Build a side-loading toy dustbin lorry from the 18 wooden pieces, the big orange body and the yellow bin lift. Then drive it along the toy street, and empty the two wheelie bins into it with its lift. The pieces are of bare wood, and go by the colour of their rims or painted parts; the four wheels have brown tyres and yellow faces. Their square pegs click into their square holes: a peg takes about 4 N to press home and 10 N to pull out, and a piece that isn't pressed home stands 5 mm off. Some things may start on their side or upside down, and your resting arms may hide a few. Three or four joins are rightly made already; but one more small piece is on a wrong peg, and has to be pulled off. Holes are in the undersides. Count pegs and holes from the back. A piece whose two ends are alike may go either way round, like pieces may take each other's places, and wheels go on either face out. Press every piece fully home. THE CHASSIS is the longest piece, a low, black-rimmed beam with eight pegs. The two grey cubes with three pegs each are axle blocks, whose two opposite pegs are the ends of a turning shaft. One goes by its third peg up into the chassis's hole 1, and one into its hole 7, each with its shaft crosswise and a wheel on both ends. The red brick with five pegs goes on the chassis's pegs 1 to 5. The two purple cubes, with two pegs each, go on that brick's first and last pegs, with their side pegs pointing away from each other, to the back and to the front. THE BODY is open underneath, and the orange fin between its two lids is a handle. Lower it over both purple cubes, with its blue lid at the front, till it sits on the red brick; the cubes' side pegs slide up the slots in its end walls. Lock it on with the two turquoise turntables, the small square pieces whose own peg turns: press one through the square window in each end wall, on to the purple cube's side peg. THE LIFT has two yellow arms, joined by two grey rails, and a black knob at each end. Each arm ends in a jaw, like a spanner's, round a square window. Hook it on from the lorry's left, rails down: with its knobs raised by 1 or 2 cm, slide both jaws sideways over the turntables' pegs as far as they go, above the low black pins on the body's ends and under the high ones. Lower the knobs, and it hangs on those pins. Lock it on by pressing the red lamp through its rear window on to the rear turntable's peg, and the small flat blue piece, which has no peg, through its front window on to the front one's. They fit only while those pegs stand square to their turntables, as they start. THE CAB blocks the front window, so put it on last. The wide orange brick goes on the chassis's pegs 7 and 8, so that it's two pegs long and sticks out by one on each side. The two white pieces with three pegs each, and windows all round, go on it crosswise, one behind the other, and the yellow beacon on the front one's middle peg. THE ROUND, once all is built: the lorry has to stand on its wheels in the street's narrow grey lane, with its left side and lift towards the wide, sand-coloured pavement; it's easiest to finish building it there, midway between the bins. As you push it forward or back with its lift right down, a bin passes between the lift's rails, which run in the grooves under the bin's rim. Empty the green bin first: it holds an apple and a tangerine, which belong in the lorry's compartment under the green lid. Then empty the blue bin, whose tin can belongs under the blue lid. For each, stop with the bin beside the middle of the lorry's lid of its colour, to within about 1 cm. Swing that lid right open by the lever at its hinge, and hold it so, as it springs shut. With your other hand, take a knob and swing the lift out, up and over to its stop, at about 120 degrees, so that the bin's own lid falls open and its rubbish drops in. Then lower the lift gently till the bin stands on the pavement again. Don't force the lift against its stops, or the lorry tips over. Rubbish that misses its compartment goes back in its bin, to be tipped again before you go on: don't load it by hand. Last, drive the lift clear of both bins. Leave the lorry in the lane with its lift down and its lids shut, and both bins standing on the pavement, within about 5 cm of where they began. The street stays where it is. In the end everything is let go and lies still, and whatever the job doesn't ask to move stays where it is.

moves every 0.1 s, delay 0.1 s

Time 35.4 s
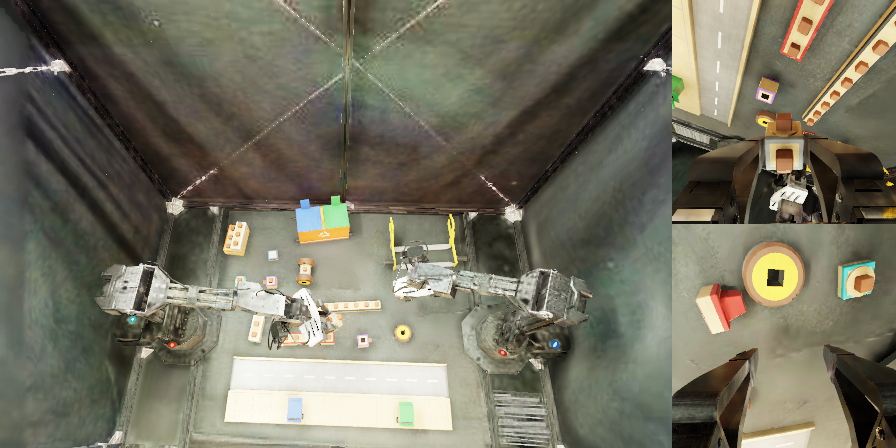C564 R562792331521598501598479503051 L495770305554584501536478409031

R495494523500521500500 L501493498
R496493523500521500500 L501492499
R495494515500513501500 L501492497
R496500514500511500500 L500493498
